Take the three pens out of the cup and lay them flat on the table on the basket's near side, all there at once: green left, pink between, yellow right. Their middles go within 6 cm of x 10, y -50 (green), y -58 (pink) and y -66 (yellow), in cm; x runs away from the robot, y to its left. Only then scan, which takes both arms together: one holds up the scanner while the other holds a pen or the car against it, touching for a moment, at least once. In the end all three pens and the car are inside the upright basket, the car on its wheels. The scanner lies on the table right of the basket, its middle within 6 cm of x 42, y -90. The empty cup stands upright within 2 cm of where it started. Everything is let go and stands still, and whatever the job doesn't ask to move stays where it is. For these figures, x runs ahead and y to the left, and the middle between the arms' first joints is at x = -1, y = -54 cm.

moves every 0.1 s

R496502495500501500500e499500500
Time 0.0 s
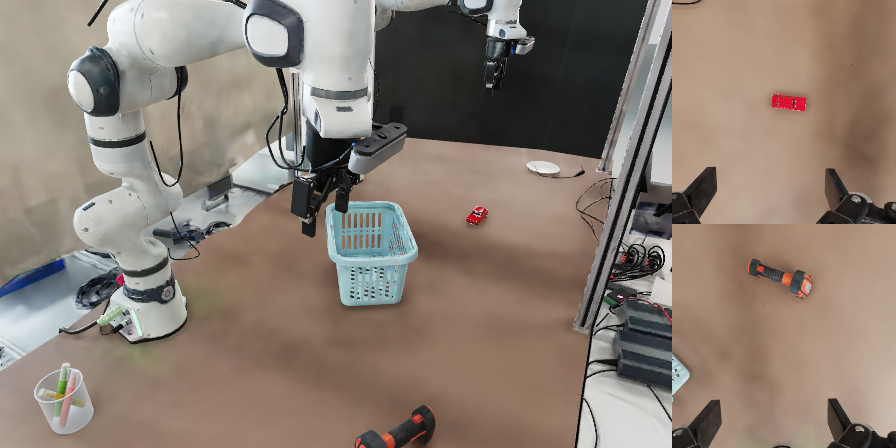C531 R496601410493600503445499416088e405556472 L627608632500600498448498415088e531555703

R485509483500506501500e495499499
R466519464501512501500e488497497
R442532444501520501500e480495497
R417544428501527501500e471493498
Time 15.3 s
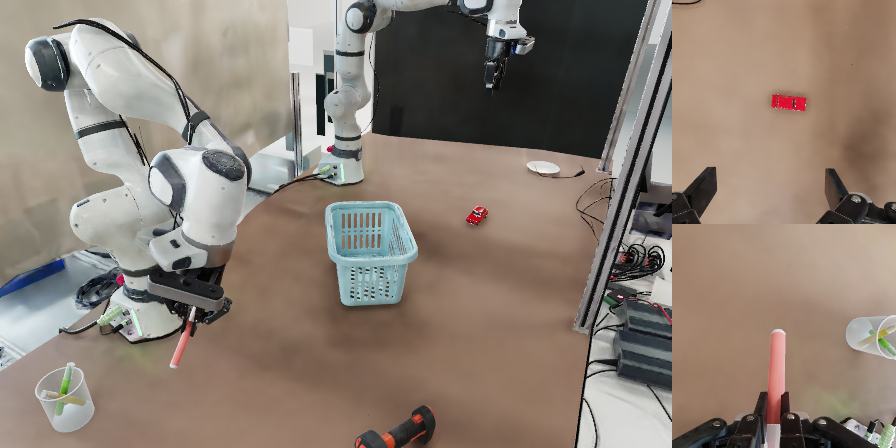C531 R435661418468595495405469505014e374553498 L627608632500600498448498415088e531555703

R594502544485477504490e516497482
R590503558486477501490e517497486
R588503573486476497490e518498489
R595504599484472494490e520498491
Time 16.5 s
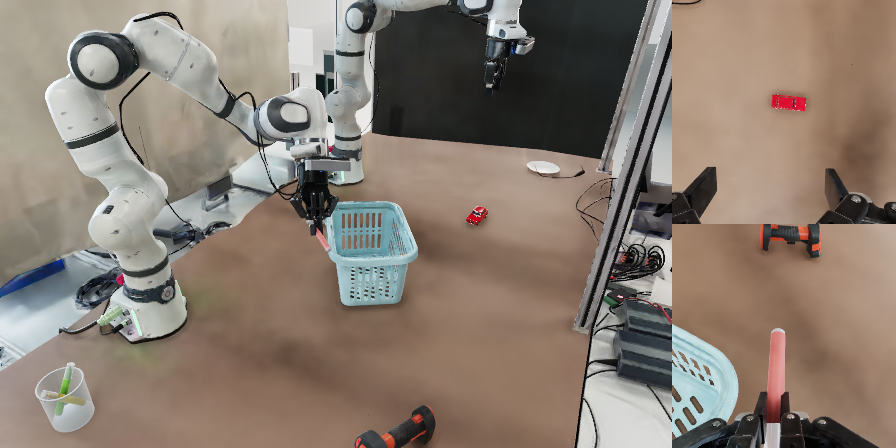C531 R488658502508584446417476450014e381552496 L627608632500600498448498415088e531555703

R508508551501490496490e511500501
R507508527502494498490e511500500
R507509513502497500490
R506509506502498501490
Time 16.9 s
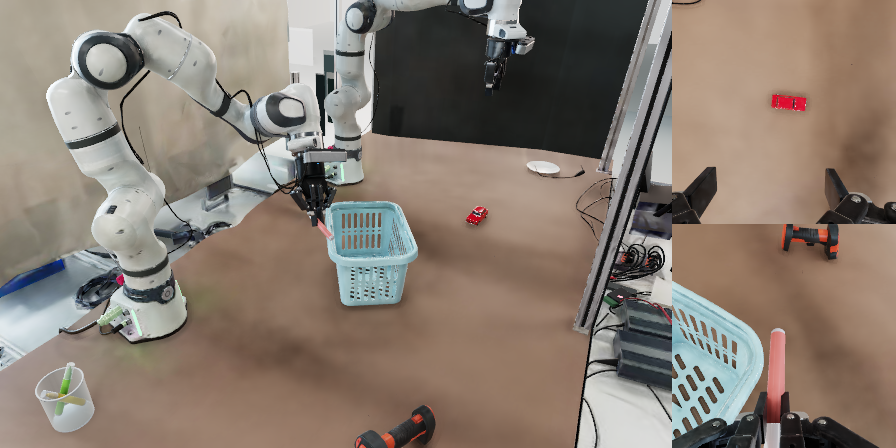C531 R488658511513583446419478446014e381552497 L627608632500600498448498415088e531555703

R506508505
R505508506
R505507506
R504507506
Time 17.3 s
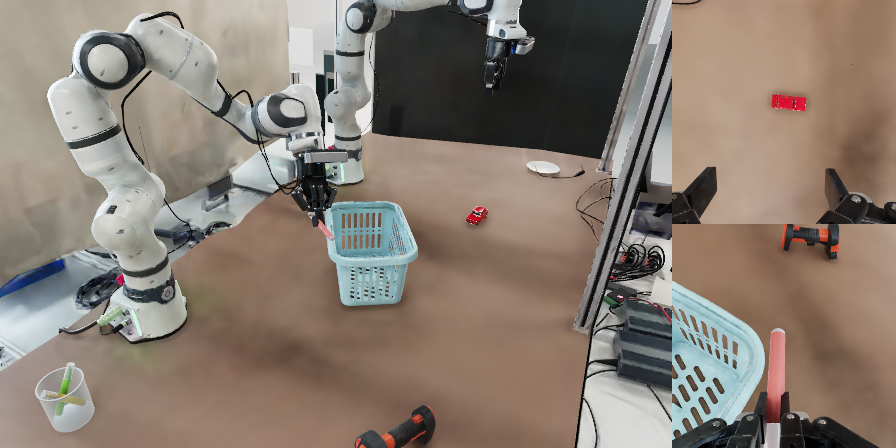C531 R489659511513583446419478446014e382552497 L627608632500600498448498415088e531555703

R504507506
R504507505
R504507505
R503507505
R503507506
R503507506
R503507506
R503508506
R503507506
R503507505
R503506504
R503505504
R503505504
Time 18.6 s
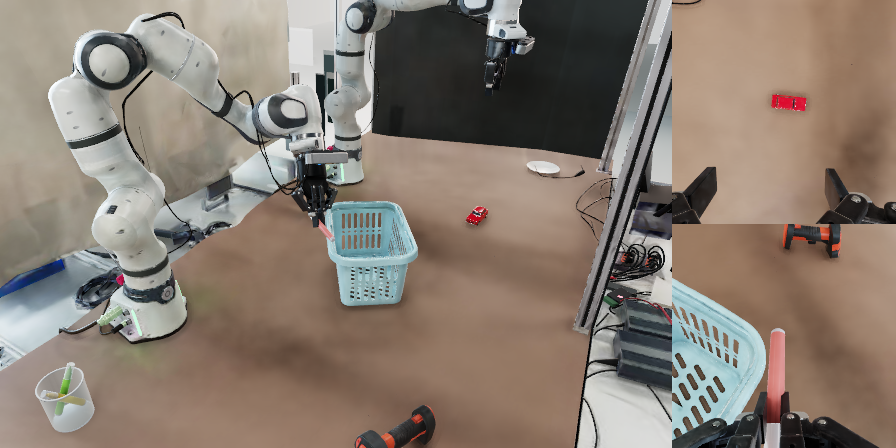C531 R489659511513584447419478445014e383552497 L627608632500600498448498415088e531555703

R503505504
R503504503
R502503502
R501502501
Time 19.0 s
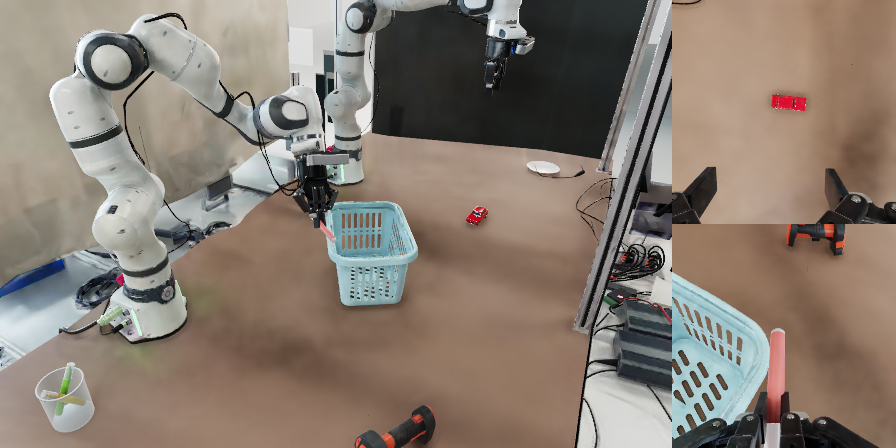C531 R489661512513584448420478445014e384552496 L627608632500600498448498415088e531555703

hold
hold
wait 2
R495501511500497498490
R490503521501495497490
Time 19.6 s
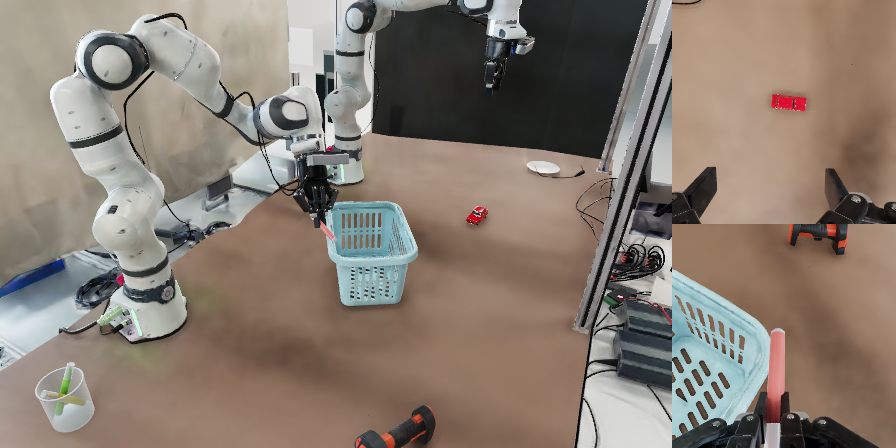C531 R490661514514584448421479443014e384552497 L627608632500600498448498415088e531555703

R483506532501493496490
R477508538501492495490
R474509536500493495490
R472508535500493495490
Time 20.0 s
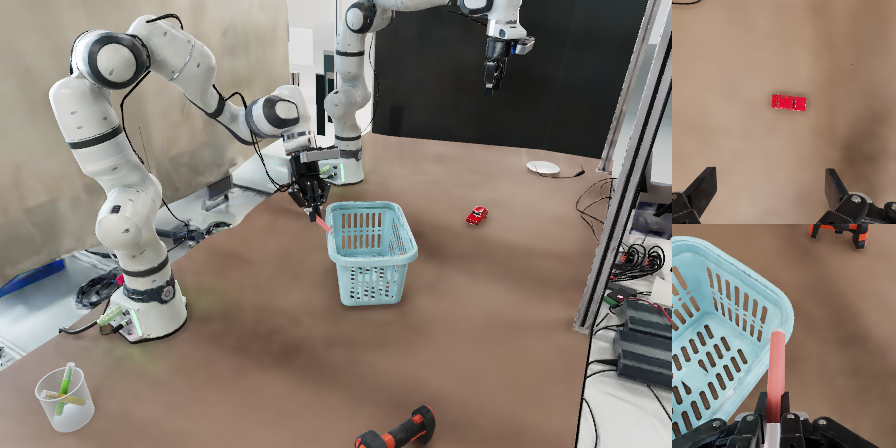C531 R485663526521585451425482436014e383552497 L627608632500600498448498415088e531555703

R472507533500493494490
R473507534501492494490
R479504522501494495490
R479504522500494495490
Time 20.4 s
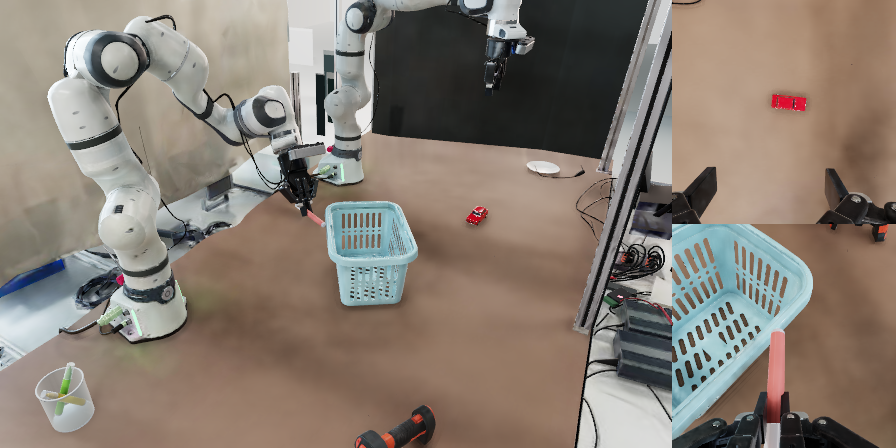C531 R479666538528584454430485430014e381552498 L627608632500600498448498415088e531555703

R479504524500494494490
R477506530501493494490
R480505522501494495490
R480506523501494495490
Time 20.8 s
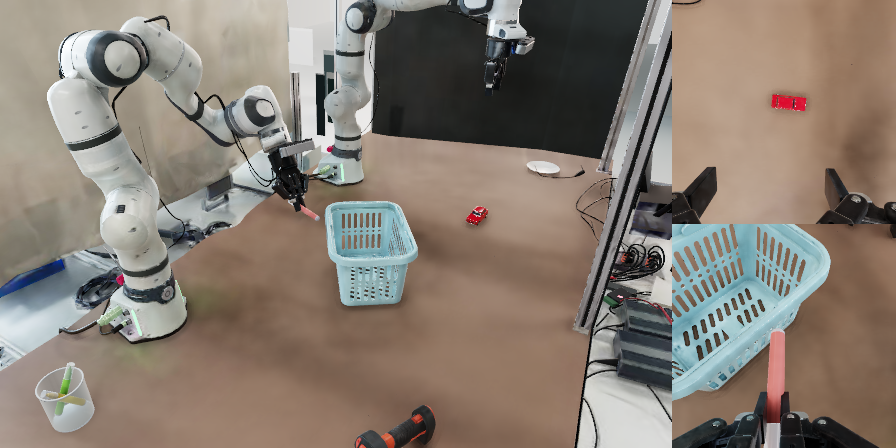C531 R474667548535584458435489425014e379553499 L627608632500600498448498415088e531555703

R480507525501493494490
R478508531501493494490
R481508523500494495490
R481510525500494496490
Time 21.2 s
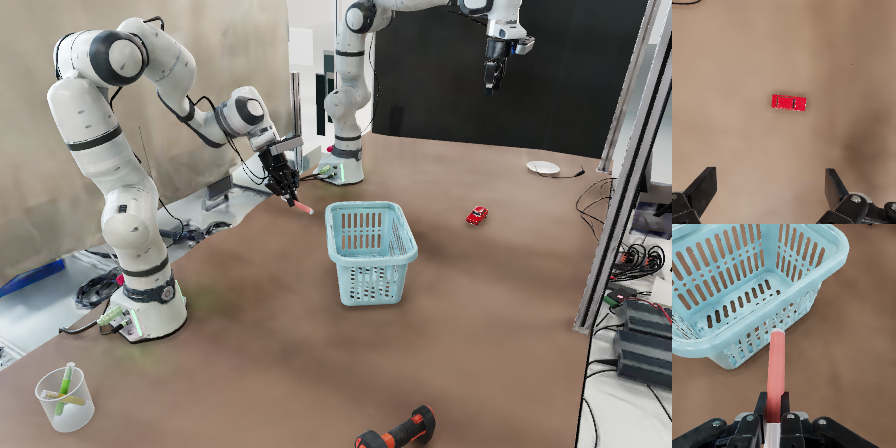C531 R468668558542582462440493420014e378553500 L627608632500600498448498415088e531555703

R482513528501494496490
R481515534502493496490
R484513526501495497490
R486518527501495497490
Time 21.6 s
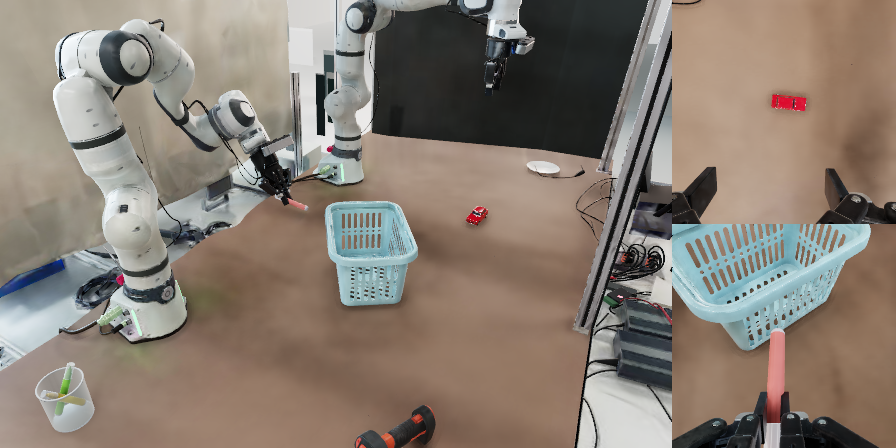C531 R463672567548581466446496416014e380553502 L627608632500600498448498415088e531555703

R489524528501495497490
R488530533502495498490
R490526526502496499490
R493533521
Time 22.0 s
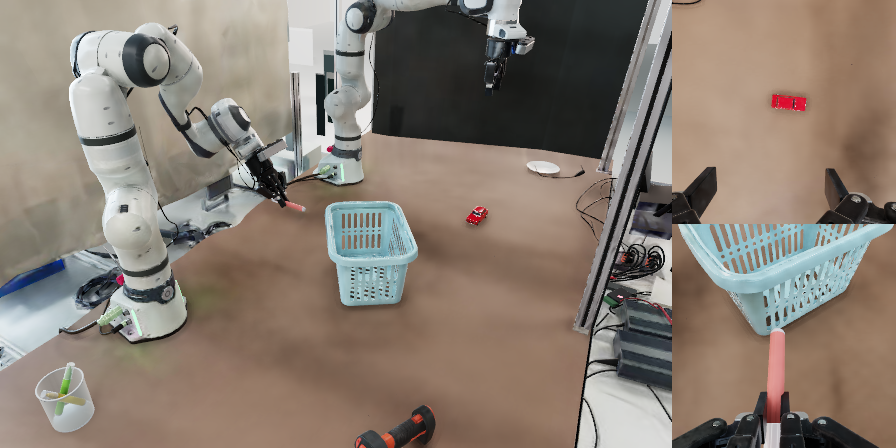C531 R460678575553579470451499413014e388554505 L627608632500600498448498415088e531555703

R498538517501499500490
R499546516501499500490
R498538512
R500540508
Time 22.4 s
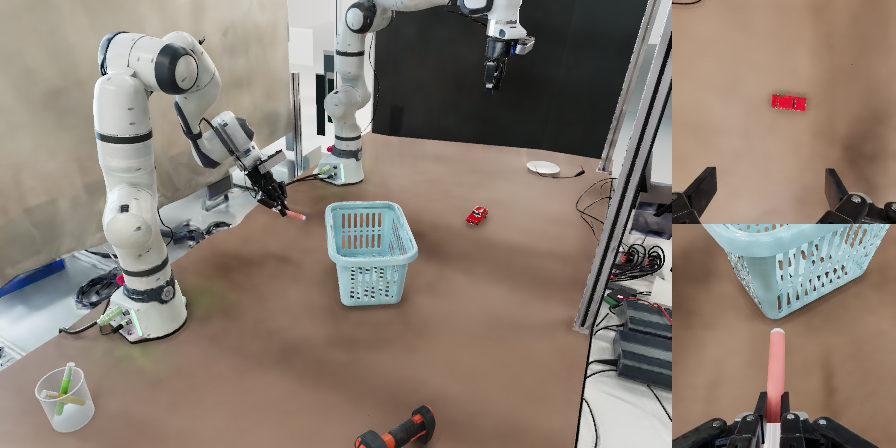C531 R460689579554580473454501411014e401557510 L627608632500600498448498415088e531555703

R504541505
R506542503
R506547502
R506549502
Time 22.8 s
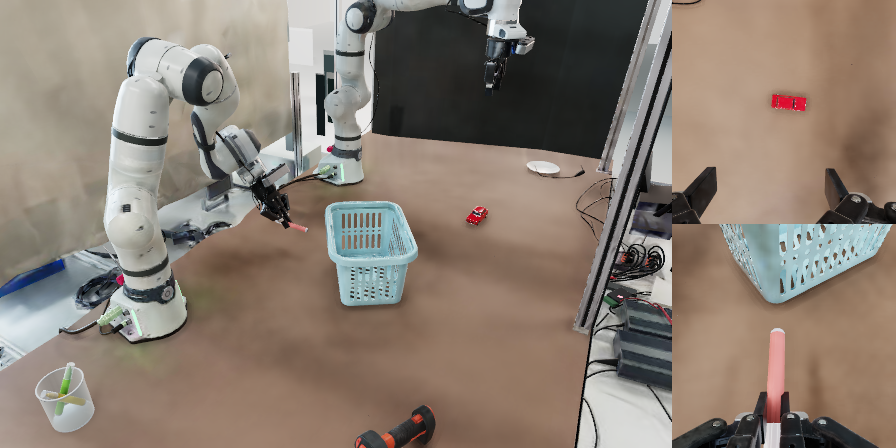C531 R461701580554580473454501411014e413563514 L627608632500600498448498415088e531555703

R505543502
R505537502
R505527501
R506520500
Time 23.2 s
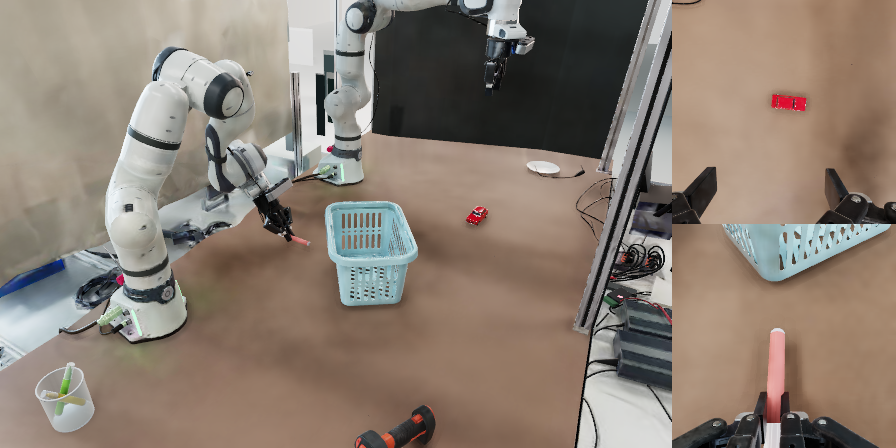C531 R463713580553580472454500411014e422570519 L627608632500600498448498415088e531555703

R505513500
R503509500
R502504500
hold
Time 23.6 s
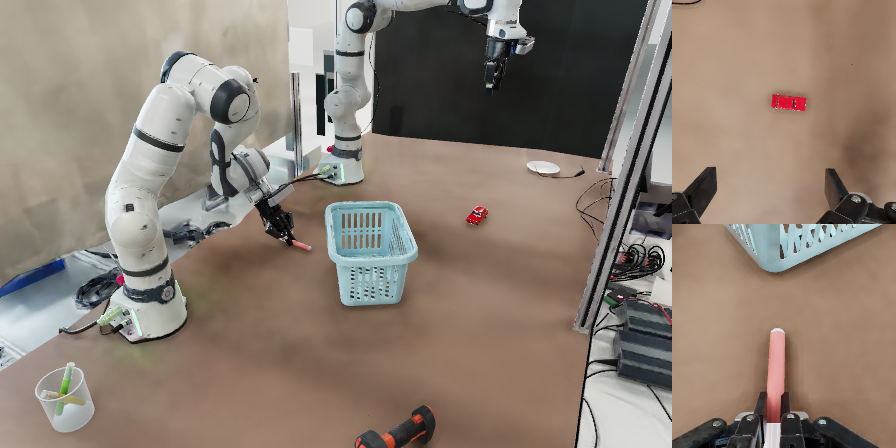C531 R463717580552581472453500412014e425573520 L627608632500600498448498415088e531555703

R501497499499501499520
R502496499499501499520
R501496499500501499520
R500497499500500499512
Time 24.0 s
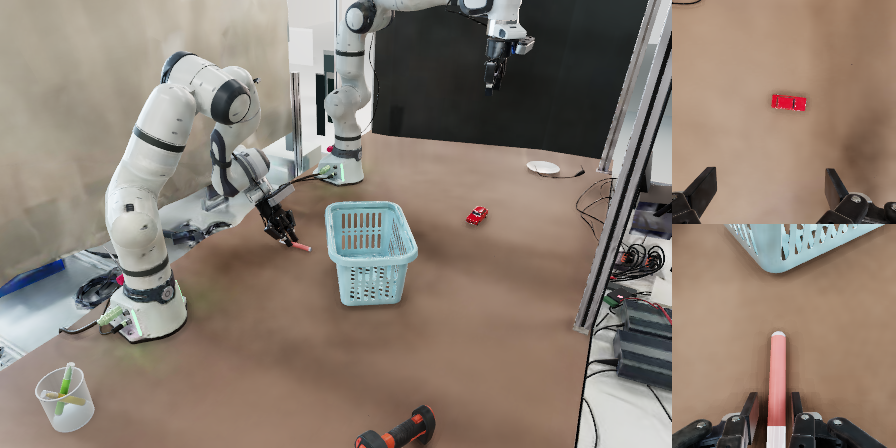C531 R464717580553580472453500412033e425573520 L627608632500600498448498415088e531555703

R500497498
R500497498
R499497498
R499498498
R499498498
R499498498
R500498497
R500498497
R498486498
R496475499
R494460500
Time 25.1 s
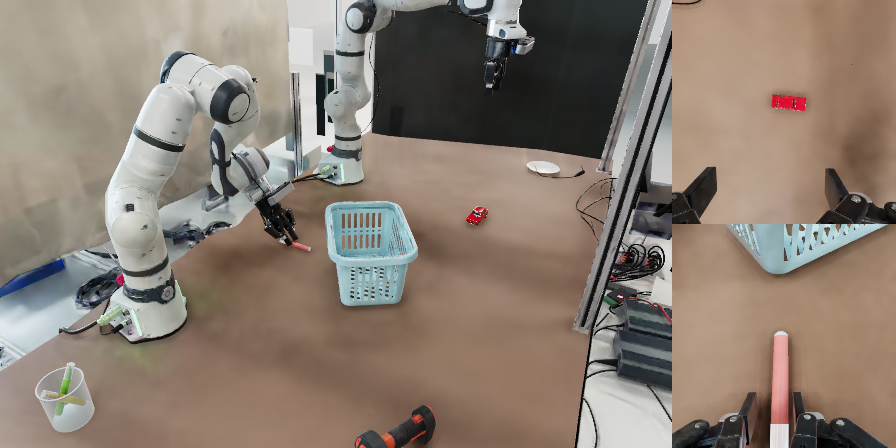C531 R464715582553580473453501412035e424572520 L627608632500600498448498415088e531555703

R492448499
R493434496
R493425491
R499422476497502500500
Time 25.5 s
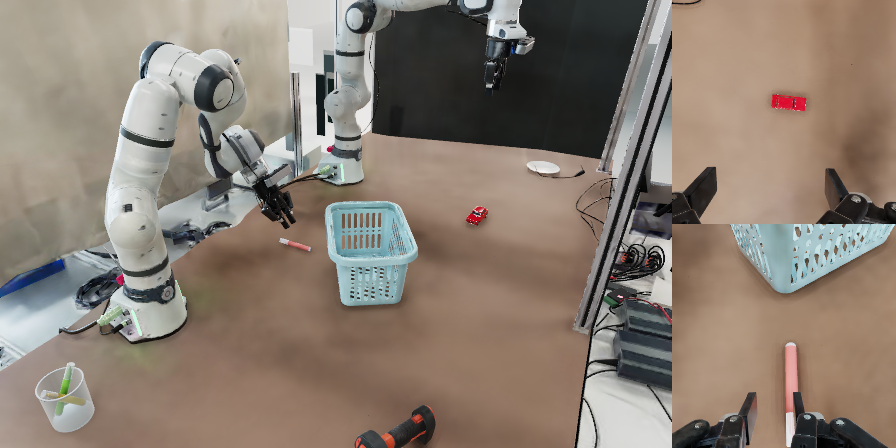C531 R462699585552581473452502412034e414564515 L627608632500600498448498415088e531555703

R504422462496504501500
R509438449496505501500
R512454443497506501500
R512468441498506501500
